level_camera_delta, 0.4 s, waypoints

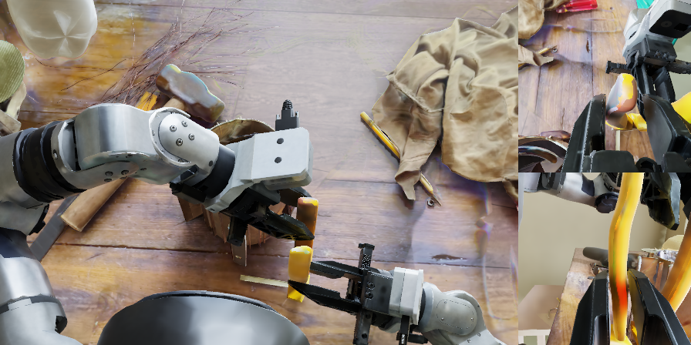R 43 616 147, -95 -25 20, 23 -9 97, 14. L 47 571 194, 75 63 -20, -14 -13 -98, 26. Camera 754, 0 92 39, 100 0 0

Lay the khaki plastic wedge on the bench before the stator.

R489504496499501500486 L493500493498504497499
